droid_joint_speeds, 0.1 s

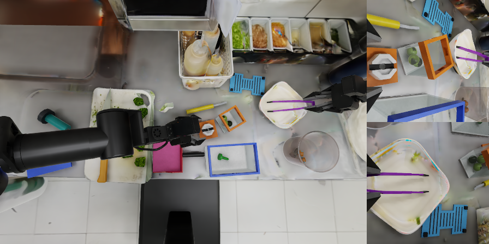R joints -72 -61 106 -44 -39 -29 72, 447 -458 91, 0 51 -86, 100 -2 -1, 26. L joints -68 37 -107 -109 61 18 2, 355 -72 68, 15 -76 -64, -98 -20 0, 62. Camera 293 -6 707, 14 -1 -99, 0 -100 1

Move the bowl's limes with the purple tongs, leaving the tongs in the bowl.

[0.06, 0.06, -0.01, 0.11, -0.02, -0.06, 0.00, 0.80, 0.00, 0.00, 0.00, 0.00, 0.00, 0.00, 0.00, 0.41]
